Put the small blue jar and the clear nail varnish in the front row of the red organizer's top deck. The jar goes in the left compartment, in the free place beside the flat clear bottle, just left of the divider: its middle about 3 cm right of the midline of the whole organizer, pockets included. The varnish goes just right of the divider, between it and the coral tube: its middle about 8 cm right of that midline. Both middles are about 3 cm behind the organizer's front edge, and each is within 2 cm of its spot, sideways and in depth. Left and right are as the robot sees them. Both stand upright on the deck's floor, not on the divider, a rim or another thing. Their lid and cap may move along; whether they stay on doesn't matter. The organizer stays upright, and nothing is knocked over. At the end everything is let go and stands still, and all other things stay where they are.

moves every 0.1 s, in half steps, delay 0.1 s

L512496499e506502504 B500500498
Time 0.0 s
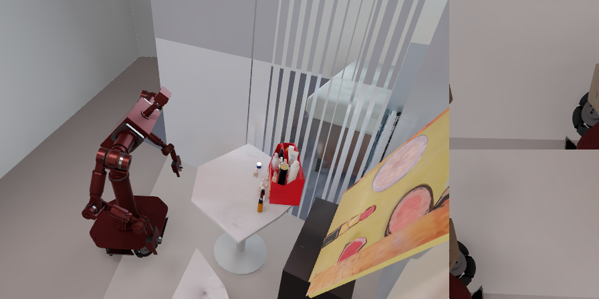C535 R389916560516599500495501400074e315810559 L403917759517599499492500400074e330809772

R504498504 L548486503498502494500e521508515
R504498504 L592470500495504486500e542514527
R504498502 L630450499493504480500e563518540
L660430493490508479500e584518548
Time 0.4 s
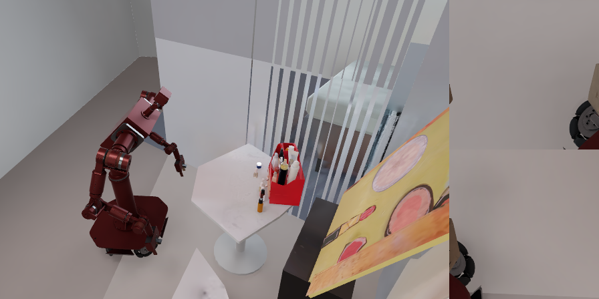C535 R389916560515599500495501400074e315810559 L415913758522597495490498401074e336811775

L680408487488512475500e602514557
L689384485488514473500e615506564
L687362483490518473500e627492569
L681342479490520473500e636478575
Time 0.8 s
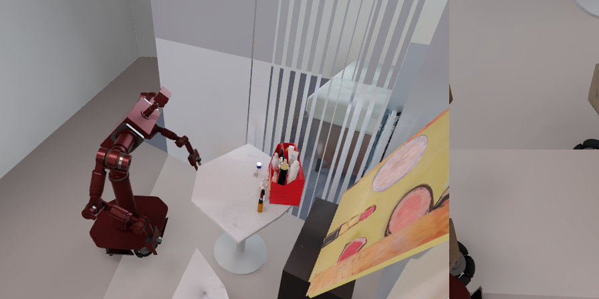C535 R389916560516599500494501400074e315810559 L452892753538591484479491403074e358813787

L661328483492522476500e638458576
L635318482494526478500e634440579
L607316486497528480500e622422578
L580322496501526484500e608408576
